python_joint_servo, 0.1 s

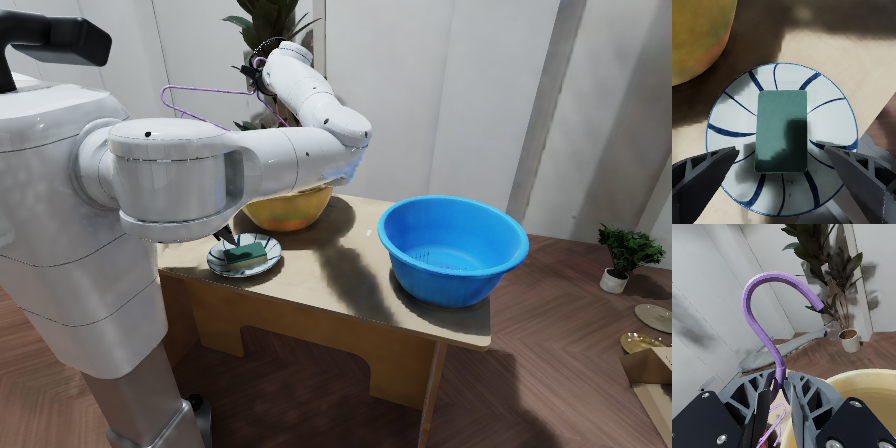R joints -10 -70 24 -70 109 30 -13, 645 109 425, 60 75 -30, 57 -65 -50, 14. L joints 0 -41 26 -119 -109 34 34, 378 64 98, 31 -29 -91, -69 -73 0, 78. Camera -286 -516 637, 79 33 -51, 38 -92 0
right.servo_j([-0.168, -1.223, 0.416, -1.222, 1.894, 0.524, -0.221])
right.gripper.move(0.014)
left.servo_j([0.000, -0.714, 0.451, -2.073, -1.896, 0.598, 0.597])
left.gripper.move(0.078)

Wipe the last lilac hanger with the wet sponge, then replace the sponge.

right.servo_j([-0.160, -1.229, 0.436, -1.218, 1.888, 0.548, -0.235])
right.gripper.move(0.000)
left.gripper.move(0.079)
